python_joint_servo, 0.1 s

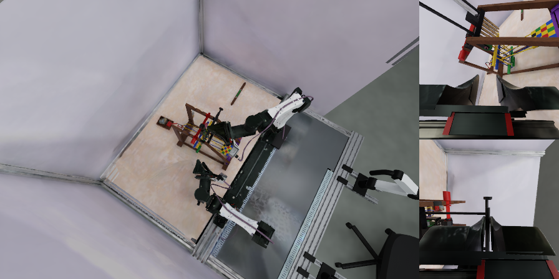R joints 64 80 80 -2 20 -92, 280 47 444, 71 70 -3, 1 2 100, 11. L joints 1 43 23 11 65 65, 255 169 239, 44 -89 -7, -50 -19 -84, 42. Camera 128 300 1298, 15 -24 -96, -84 -54 1
right.servo_j([1.117, 1.400, 1.400, -0.030, 0.344, -1.605])
right.gripper.move(0.011)
left.servo_j([0.015, 0.744, 0.407, 0.193, 1.134, 1.137])
left.gripper.move(0.042)

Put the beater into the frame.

right.servo_j([1.111, 1.360, 1.315, 0.033, 0.338, -1.602])
right.gripper.move(0.000)
